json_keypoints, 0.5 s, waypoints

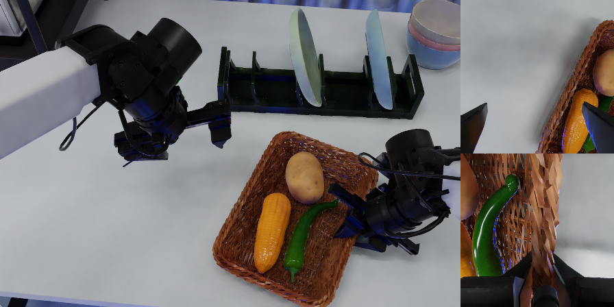R 243 -170 34, 4 47 -88, -32 -83 -46, 9. L 301 76 158, 24 -26 -94, 13 -95 30, 86. Camera -111 -32 711, 59 7 -80, 11 -99 -1
{"right": {"points": [237.5, -226.1, 140.1, 247.4, -157.6, 41.0, 238.1, -181.4, 27.8]}, "left": {"points": [272.3, 107.5, 269.9, 307.7, 25.8, 173.4, 293.9, 126.3, 141.8]}}

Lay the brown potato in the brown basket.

{"right": {"points": [237.7, -225.0, 140.8, 250.8, -149.3, 45.6, 235.4, -188.9, 23.9]}, "left": {"points": [272.3, 107.1, 270.2, 307.7, 24.9, 174.0, 293.9, 126.2, 142.0]}}
